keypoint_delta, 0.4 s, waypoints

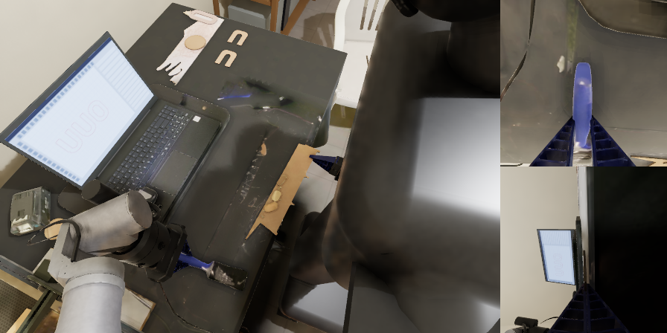R 187 693 375, -88 4 47, 3 100 -2, 3. L -155 683 83, 22 97 -6, 27 0 96, 19. Camera 698, 0 90 44, 100 0 0

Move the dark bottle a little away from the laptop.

R502501501500506499500497500 L500500500494500481505500518
